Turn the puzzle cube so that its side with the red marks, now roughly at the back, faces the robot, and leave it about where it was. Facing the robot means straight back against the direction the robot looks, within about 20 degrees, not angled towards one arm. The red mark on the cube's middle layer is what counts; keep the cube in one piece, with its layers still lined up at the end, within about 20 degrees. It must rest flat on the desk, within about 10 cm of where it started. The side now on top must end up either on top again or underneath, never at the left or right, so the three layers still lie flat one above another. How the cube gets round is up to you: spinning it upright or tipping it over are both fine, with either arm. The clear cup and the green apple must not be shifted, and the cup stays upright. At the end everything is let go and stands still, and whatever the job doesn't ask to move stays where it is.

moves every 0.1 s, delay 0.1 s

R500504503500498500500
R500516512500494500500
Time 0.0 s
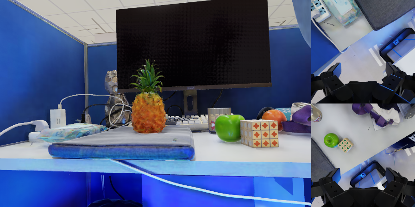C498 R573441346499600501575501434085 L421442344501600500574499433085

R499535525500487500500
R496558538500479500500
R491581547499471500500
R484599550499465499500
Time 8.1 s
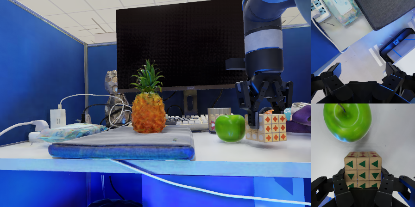C498 R561511362500600500588500548054 L421442344501600500574499433085

R499501500500411500490
R499501500500409500490
R500500500500407500490
R500501500500406500490
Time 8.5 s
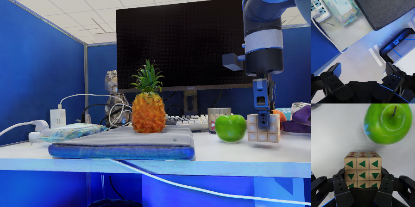C498 R561511361500600500544500590054 L421442344501600500574499433085

R500500500500404500490
R500500500500402500490
R500500501500400500490
R500500501500399500490
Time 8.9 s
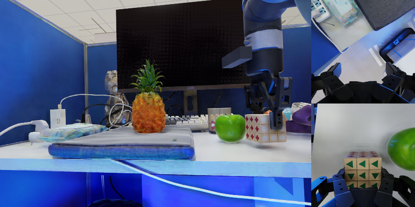C498 R561511361500600500466500594054 L421442344501600500574499433085

R500500501500397500490
R500500501500395500490
R500500501500403500490
R500500501500411500490
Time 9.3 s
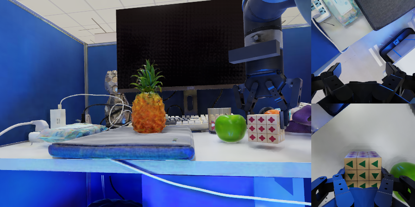C498 R561512361500600500418500557054 L421442344501600500574499433085

R500500501500432500490
R500500502501452500490
R500500502501471500490
R500500502501485500490
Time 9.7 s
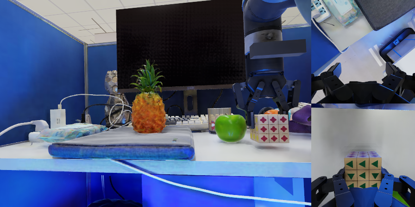C498 R561512361500600500400500508054 L421442344501600500574499433085

R500500501500493500490
R500500501500497500490
hold
hold
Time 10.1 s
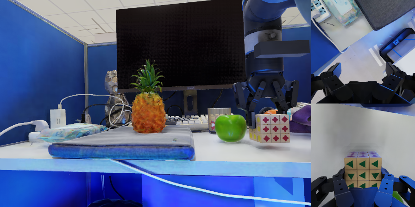C498 R561512361500600500400500501054 L421442344501600500574499433085

hold
R500501501
R500503501
R500504501
R500504501
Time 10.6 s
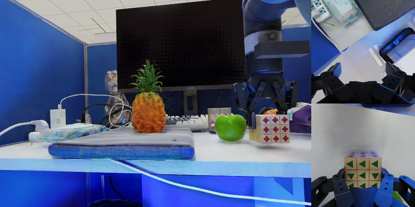C498 R561512361499600500400499501054 L421442344501600500574499433085

R499504500
R499504500
R499504499
R499505499
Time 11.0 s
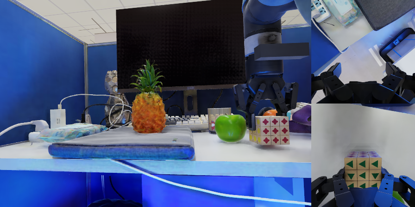C498 R562513362500600500400500502054 L421442344501600500574499433085

R499505499
R499505499
R499505498
R499505498
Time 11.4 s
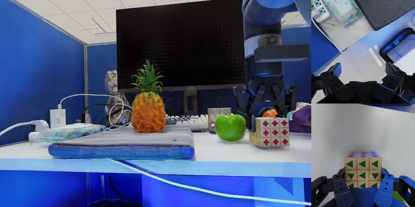C498 R562514362500600500400500502054 L421442344501600500574499433085

R499505498
R499504498
R499503498
R499502498
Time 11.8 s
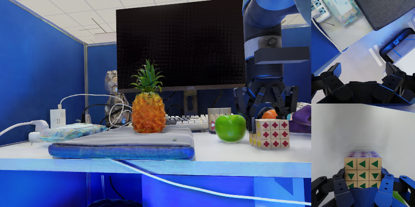C498 R562515362500600500400500502054 L421442344501600500574499433085

R499502498
R499501499
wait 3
R500500500500500500531
R500500500500500500531
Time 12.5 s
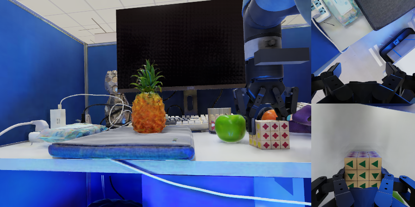C498 R561515362500600500400500502054 L421442344501600500574499433085

R500500500500500500531
R500500500500500500531
R500500500500500500527
R500500500500500500512
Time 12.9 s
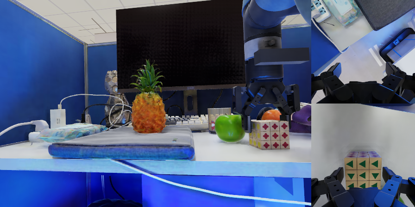C498 R561515362500600500400500502085 L421442344501600500574499433085

R500494500
R500488500
R500485500
R500481501
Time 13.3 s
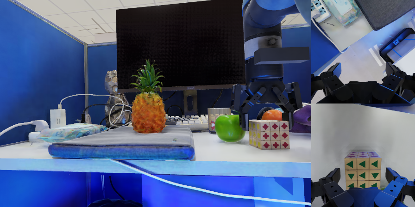C498 R561513361499600500400499502085 L421442344501600500574499433085

R501478501
R501476501
R501480501
R501479501
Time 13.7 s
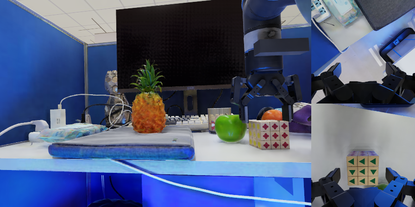C498 R561509361499600499400499502085 L421442344501600500574499433085

R501478502
R501476502
R501480502
R501485502
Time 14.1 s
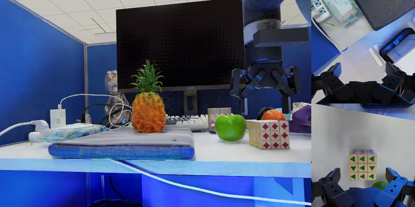C498 R561505361499600499400499502085 L421442344501600500574499433085

R501490501
R501493501
R501496501
R500498501
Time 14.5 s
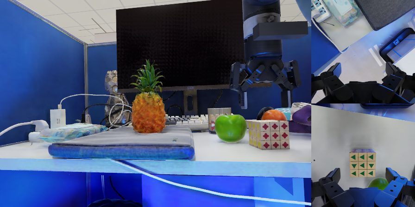C498 R561502361499600500400499502085 L421442344501600500574499433085

hold
hold
hold
hold
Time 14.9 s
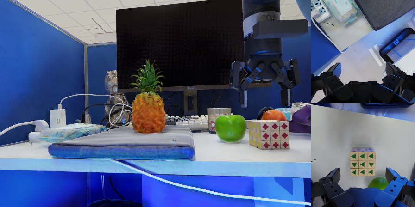C498 R561502362500600500400500502085 L421442344501600500574499433085

hold
hold
hold
hold
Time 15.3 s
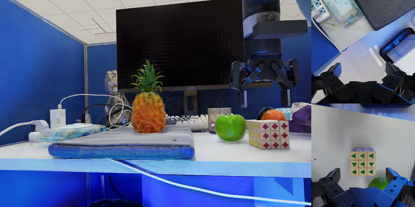C498 R561502362500600500400500502085 L421442344501600500574499433085

hold
hold
hold
hold
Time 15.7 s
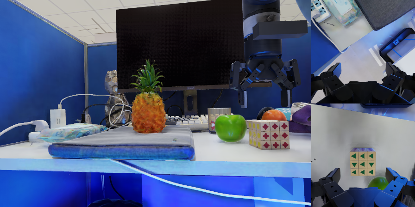C498 R561502362500600500400500502085 L421442344501600500574499433085

hold
hold
hold
hold
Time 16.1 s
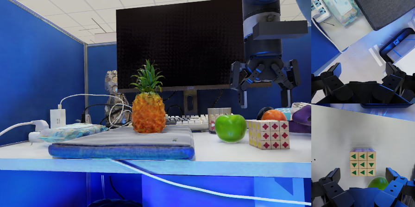C498 R561502362500600500400500502085 L421442344501600500574499433085

done
